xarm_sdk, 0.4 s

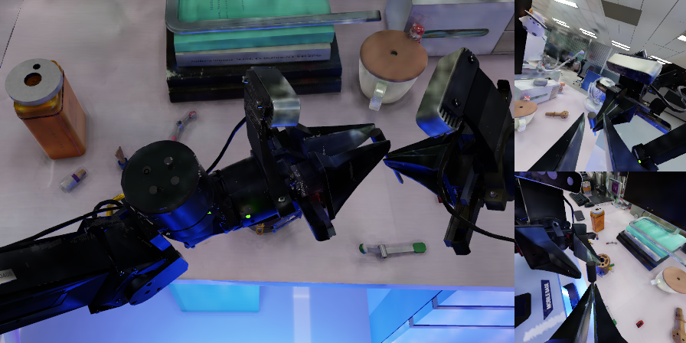R 239 -127 269, 35 75 -56, 90 -44 -3, 3. L 247 -95 293, 35 -92 16, -86 -26 43, 21. Camera 6 3 682, 48 1 -88, 0 -100 -1
right.set_servo_cartesian([239.3, -126.7, 269.3, -177.1, -56.0, 61.6])
right.set_gripper_position(32)
left.set_servo_cartesian([246.8, -95.1, 293.2, 70.1, -62.7, 38.9])
left.set_gripper_position(208)

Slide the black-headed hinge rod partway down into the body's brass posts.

right.set_servo_cartesian([239.1, -126.8, 269.3, -177.1, -56.0, 61.6])
right.set_gripper_position(0)
left.set_servo_cartesian([247.7, -96.4, 291.0, 70.4, -62.7, 39.2])
left.set_gripper_position(17)
